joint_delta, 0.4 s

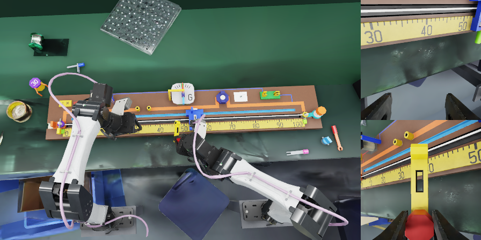R joints 53 88 57 -13 4 69, 267 22 165, 49 52 -70, -12 -75 -65, 21. L joints -8 99 84 -71 28 -8, 312 185 173, -2 -47 -88, -1 -88 47, 46. Camera 81 24 1084, 27 -1 -96, -5 -100 0

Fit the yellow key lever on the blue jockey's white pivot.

R421551665213513345479 L505500501512476506501
